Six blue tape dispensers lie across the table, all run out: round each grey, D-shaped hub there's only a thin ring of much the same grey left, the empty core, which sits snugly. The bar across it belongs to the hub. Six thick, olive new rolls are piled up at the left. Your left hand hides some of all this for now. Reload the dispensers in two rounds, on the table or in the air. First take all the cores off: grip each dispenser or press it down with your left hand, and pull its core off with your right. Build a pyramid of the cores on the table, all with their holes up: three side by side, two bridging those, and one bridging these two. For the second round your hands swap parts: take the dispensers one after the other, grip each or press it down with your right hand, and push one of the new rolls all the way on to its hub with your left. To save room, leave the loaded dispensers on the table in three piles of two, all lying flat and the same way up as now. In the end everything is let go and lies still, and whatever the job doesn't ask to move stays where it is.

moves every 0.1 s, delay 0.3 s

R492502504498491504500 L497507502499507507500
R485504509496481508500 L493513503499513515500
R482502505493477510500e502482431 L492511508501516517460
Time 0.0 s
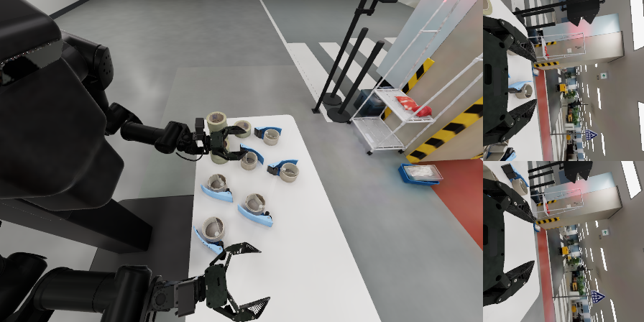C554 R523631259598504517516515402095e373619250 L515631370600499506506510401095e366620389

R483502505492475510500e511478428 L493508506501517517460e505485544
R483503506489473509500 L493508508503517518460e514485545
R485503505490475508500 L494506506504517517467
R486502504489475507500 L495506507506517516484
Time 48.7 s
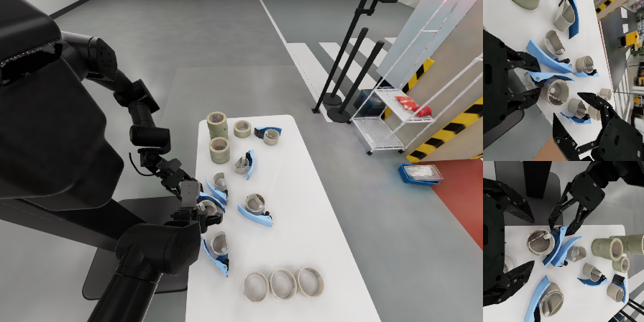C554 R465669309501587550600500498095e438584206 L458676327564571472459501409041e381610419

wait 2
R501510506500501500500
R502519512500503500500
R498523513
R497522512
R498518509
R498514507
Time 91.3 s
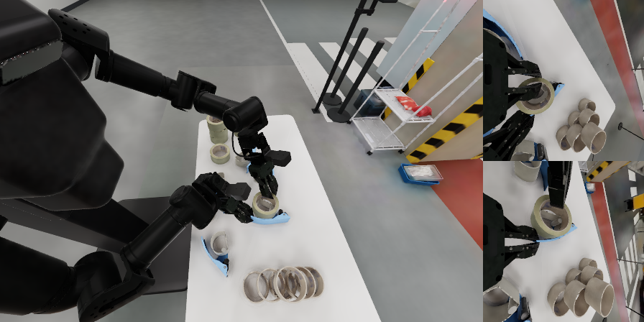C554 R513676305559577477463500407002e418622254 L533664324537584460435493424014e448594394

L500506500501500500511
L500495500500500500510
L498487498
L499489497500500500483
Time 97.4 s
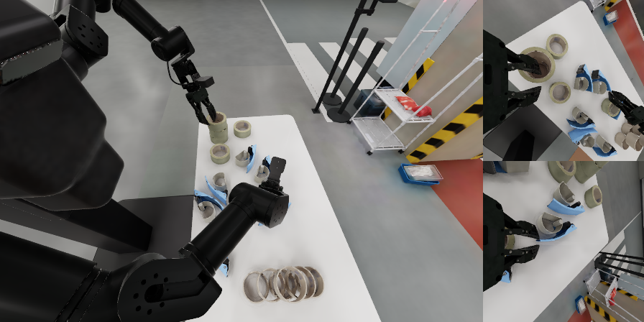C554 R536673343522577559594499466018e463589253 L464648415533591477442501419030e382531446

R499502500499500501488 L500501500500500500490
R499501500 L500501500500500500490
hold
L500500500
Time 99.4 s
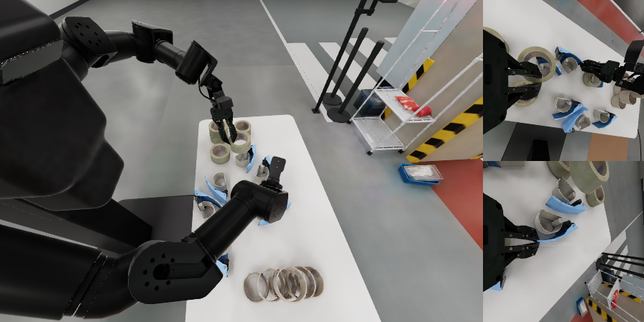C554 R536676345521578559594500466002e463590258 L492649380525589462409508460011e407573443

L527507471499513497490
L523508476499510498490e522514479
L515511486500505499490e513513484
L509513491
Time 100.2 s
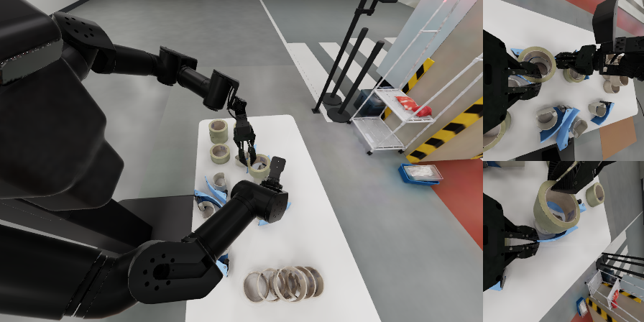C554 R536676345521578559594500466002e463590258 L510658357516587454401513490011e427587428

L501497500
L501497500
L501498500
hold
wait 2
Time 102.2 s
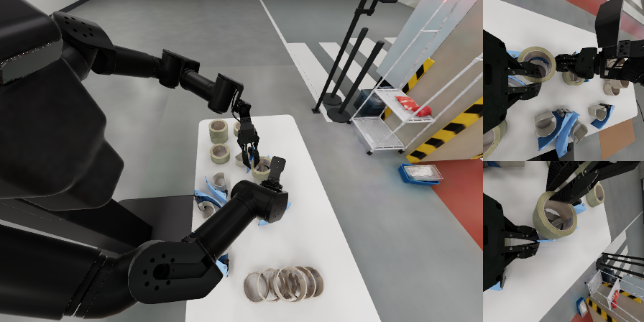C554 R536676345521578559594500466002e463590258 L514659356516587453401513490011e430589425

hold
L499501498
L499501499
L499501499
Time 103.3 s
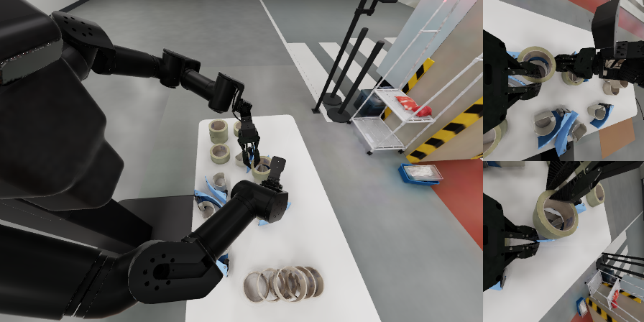C554 R536676345521578559594500466002e463590258 L514658356515587453401512491011e430588425

L494501501
L496504501
L499506499
L502505498
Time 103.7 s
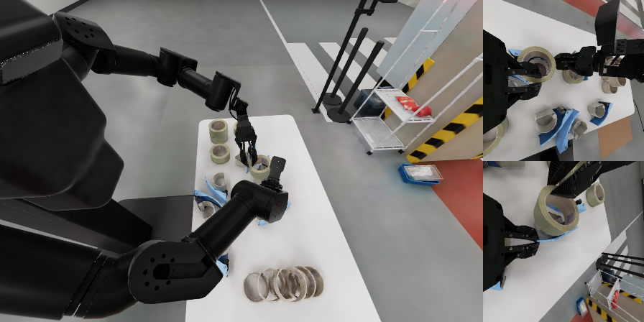C554 R536676345521578559594500466002e463590258 L511658357517586451401514490011e427588428

L504504497
L506502497
L506501497
L503504498501500502490
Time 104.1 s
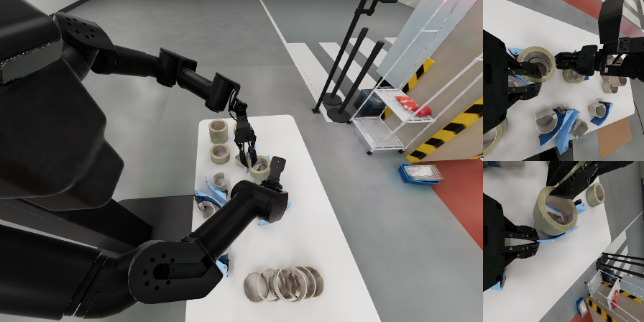C554 R536676345521578559594500466002e463590258 L512660357517585451401514490011e426589428

L501506499502501503490
L500508499502501504490
L500507499501500503490
L500504500
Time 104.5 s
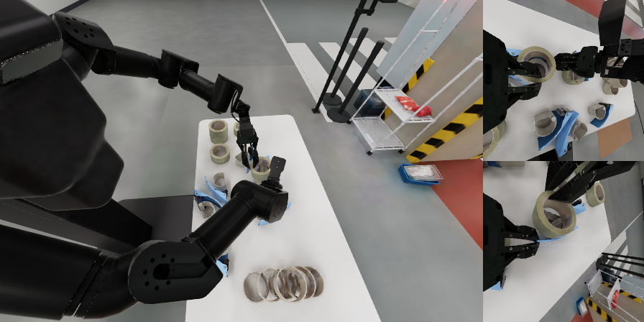C554 R536676345521578559594500466002e463590258 L513661356516586451401512490011e429589426

L500502500
hold
hold
hold
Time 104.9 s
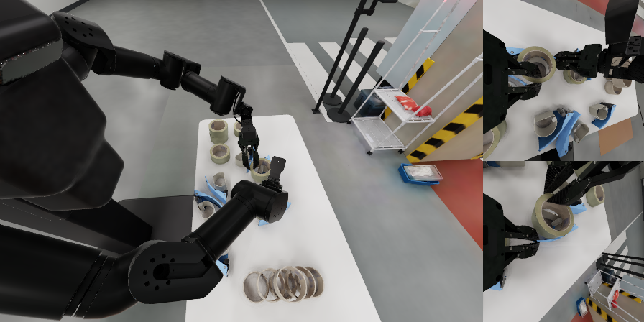C554 R536676345521578559594500466002e463590258 L513663356513587452401510491011e431589424

hold
L498506500501500505490
L497511500503500508490
L499509500502500505514
L500505500501500502514
L500502500500500501513
L500501500500500501506
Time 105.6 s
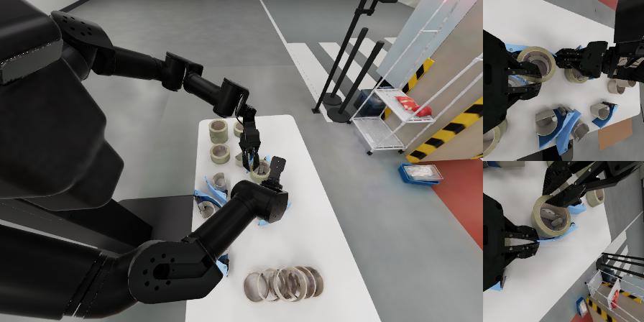C554 R536676345521578559594500466002e463590258 L513665356507589454400504491012e433590422

L500501501500500500483
L500501500500500500482
L499507500500500500486
L499513501
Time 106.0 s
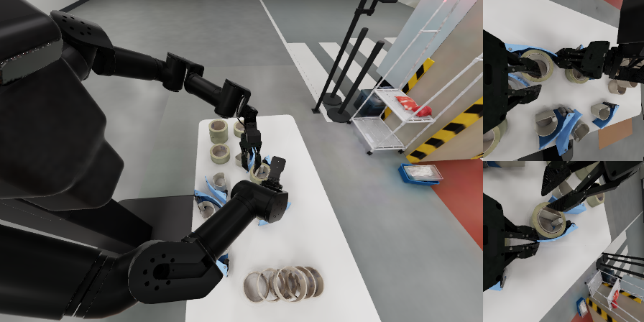C554 R536676345521578559594500466002e463590258 L513666356506589454400503491022e434590421

L497512497
L496507493
L496496493
L495488495
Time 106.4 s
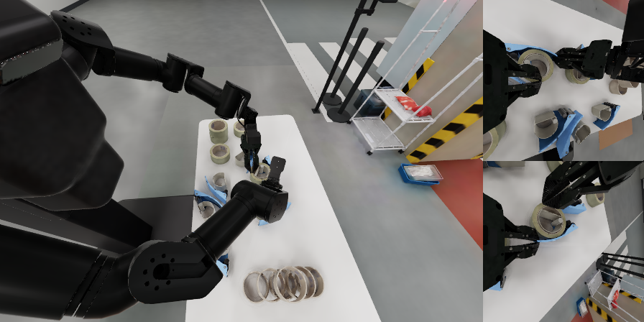C554 R536676345521578559594500466002e463590258 L514668356507589454400503491002e434590420

L497489497
L500495499
L499500501500500500505
hold
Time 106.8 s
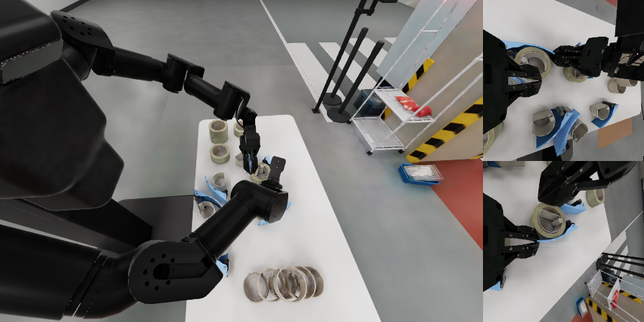C554 R536676345521578559594500466002e463590258 L512666353506589454400503491002e434590420

hold
hold
hold
L500494500
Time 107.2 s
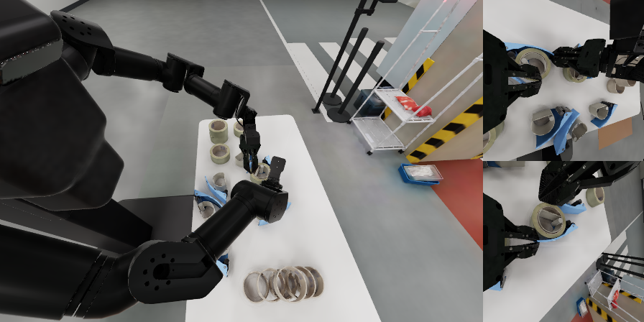C554 R536676345521578559594500466002e463590258 L512665353507589454400503491002e434590420

L500488500
R501496500 L492479517500492500532
R501492500 L484474534501485500532
R500476494501508499499 L476482550502479501524
R502460488501517498499 L471491553501476501509
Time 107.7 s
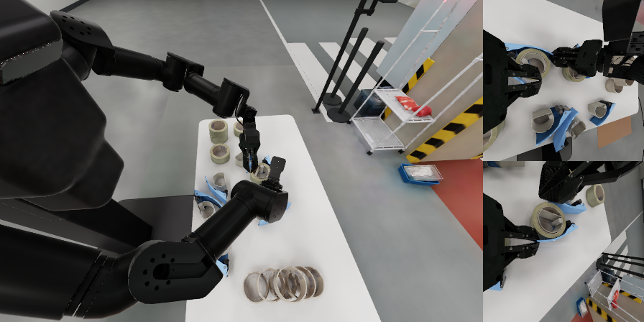C554 R536676345521578559594500466002e463590257 L512662354507589454401502489006e433589422

R500452478502522498499 L468497559501474501500
R497453472503525497499 L468496559501475501500
R494462463503526497499 L469496559501475501500
R493468460503526498499 L469496560501474501500
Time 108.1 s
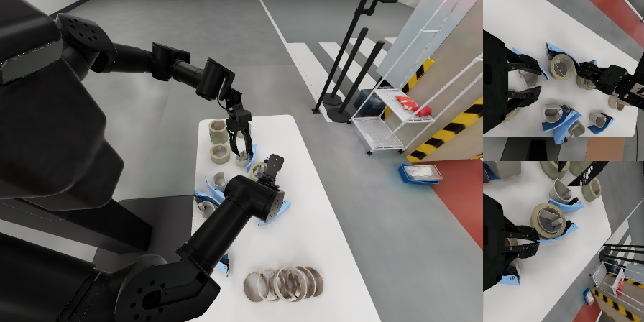C554 R533669340529580553587500451002e461591250 L502656375520589460409502459034e418584435

R493472457502527498499 L468496561501474502500
R493473456502528498499 L468496562501474502500e453482509
R492477456502528498499 L470496561501474502500e452499500
R491480456503527498499 L467498562500473502500
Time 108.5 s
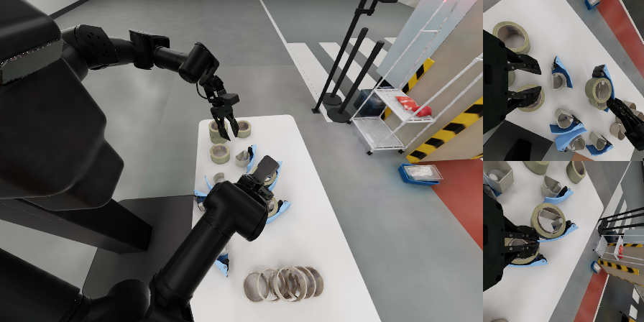C554 R528658325548579538564499423002e450600239 L489654398532590470430501428034e398578443

R492493462503524498499 L471497557500476501500
R494504467502521499499e468519503 L475497548500480501500
R497511481501512499499e478512504 L483497536501489500500
R502512492501506499499 L487498528501495500500e483489500
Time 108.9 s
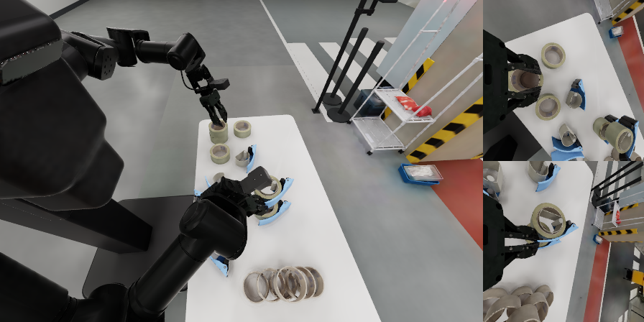C554 R523652307560578518531499405002e436611237 L477653422538591483460499408034e381576444

R504504496501503499499 L492500515e491489502
R505498498 L496501507
R506494499
R506493498
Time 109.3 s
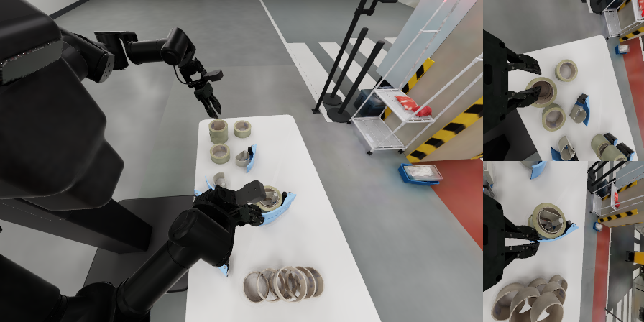C554 R521658301561578510517499401002e428615238 L471652435540591489473500404034e372578441

R506493498
R507493498
R505494498
R504496499
R502498499
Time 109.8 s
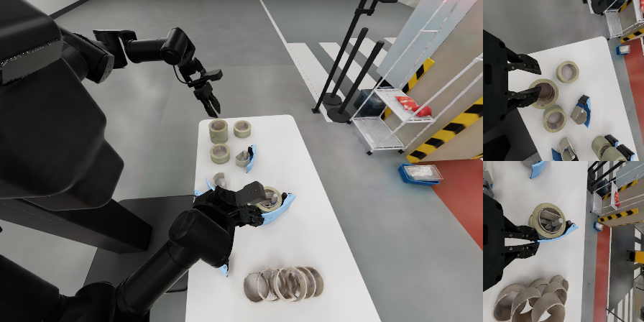C554 R521658301561578510516500401002e427616238 L470652436539591489473500404034e371577441

R501499499
hold
hold
hold
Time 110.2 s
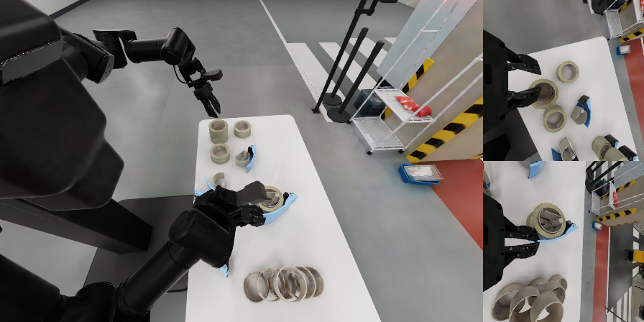C554 R522657300562578510516500401002e427615238 L470652436539591489474500404034e372577441

hold
R500506500499499499499 L504505498
R499513499499498500499 L509510497
R496516500 L510515496
R497514499 L508517497
R498508500500500500514 L505515497
R498505500500499500510 L505512498
R482484498500499501508 L504506499500500500466
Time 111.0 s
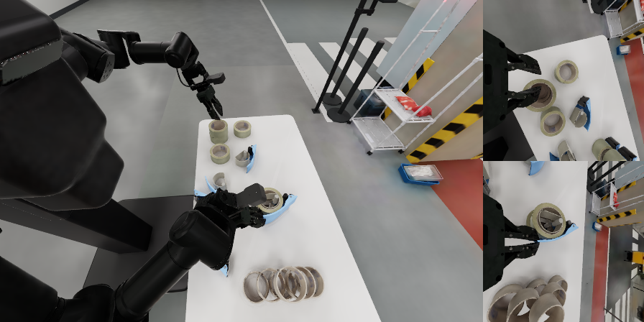C554 R522660300563577510517499401002e427615237 L473656435539591489474500404034e374578442

R466464494 L501502499500500500466
R468471517500492500507 L501499499500500499475
R475490539500484500507 L501499499500500499489
R480506557500479501506 L501499499500500500489e500496502
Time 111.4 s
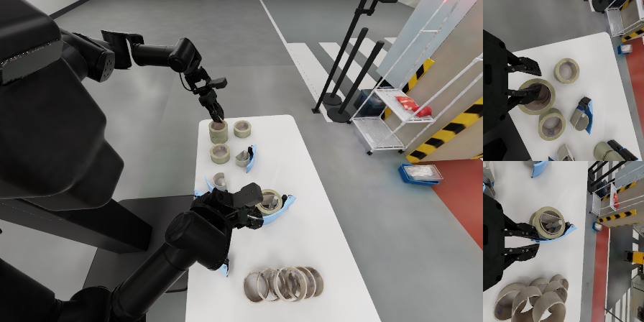C554 R518656300562577510517500401011e426616236 L475660434539591489474500404019e376578442

R487513561500478500500 L501499499500500500489e501496502
R489518562499478500500 L500500500
R489519561499478501500
R489518560499478501500
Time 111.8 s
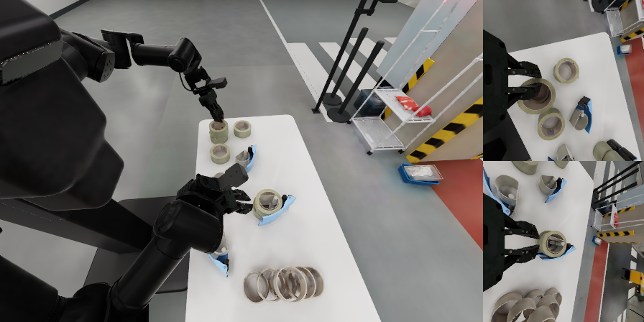C554 R509652315559577524538500407018e428615238 L475660434539591489474500404012e376578442

R490517557499479500500
R491515550499482500500
R492514542498484501500
R494512531499490501500
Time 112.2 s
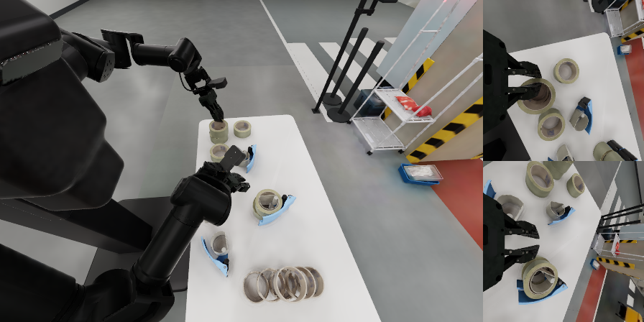C554 R506658340549577541564500423018e438612245 L475660434539591490474500403012e376578442

R496509524499495500500
R495508512
R496504505
R498503500
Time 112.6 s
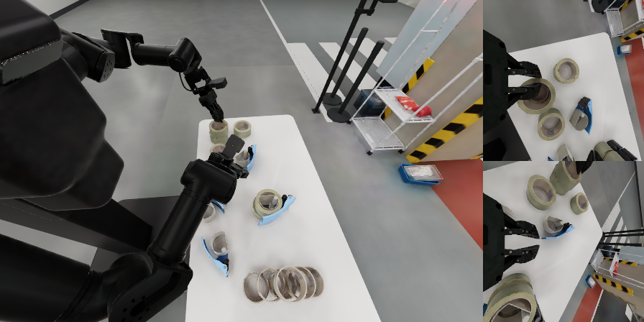C554 R504662355541577549577500436018e445608252 L475660434539591489474500403012e376577442

R498503499
R498503499e503497498
R498503499
R500502498
hold
